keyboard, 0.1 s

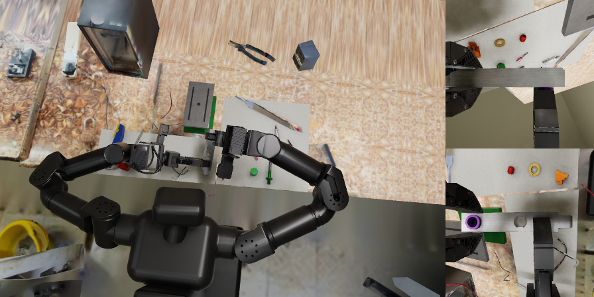R -32 1260 409, -33 87 36, -93 -37 7, 31. L -63 1316 320, 93 36 -4, 32 -88 -36, 26. Camera 1445, 0 96 28, 100 0 0

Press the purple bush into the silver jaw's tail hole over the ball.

R> d2 r5 s2 L> x26
